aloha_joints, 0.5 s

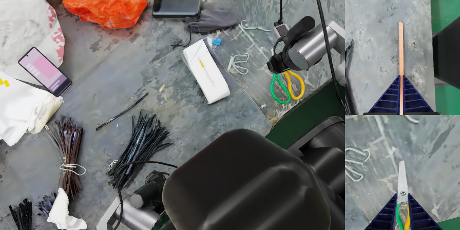R joints 13 -52 -5 -104 -49 73 -68, 217 -464 61, 17 -5 -98, -30 -95 0, 22. L joints -14 41 -63 -117 30 57 114, 131 28 17, -1 -47 -88, -100 2 0, 7. Camera 145 20 1173, 14 -10 -99, -60 -80 0
[-0.238, 0.719, -1.100, -2.044, 0.525, 0.996, 1.990, 0.07, 0.232, -0.913, -0.081, -1.821, -0.863, 1.274, -1.194, 0.22]

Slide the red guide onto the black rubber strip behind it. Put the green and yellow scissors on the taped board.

[-0.238, 0.719, -1.100, -2.044, 0.525, 0.997, 1.990, 0.04, 0.199, -0.905, -0.065, -1.723, -0.872, 1.231, -1.252, 0.00]
